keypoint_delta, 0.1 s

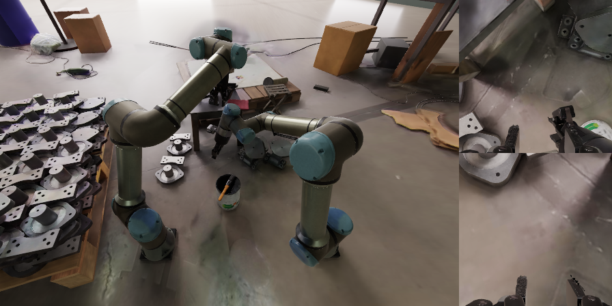R -74 771 757, -29 96 2, 39 10 92, 36. L -49 510 868, -7 100 -6, 85 3 -53, 41. Camera 954, 0 71 71, 100 0 0

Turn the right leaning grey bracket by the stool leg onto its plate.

R581481494475488509481495495 L508527503510502515487498485
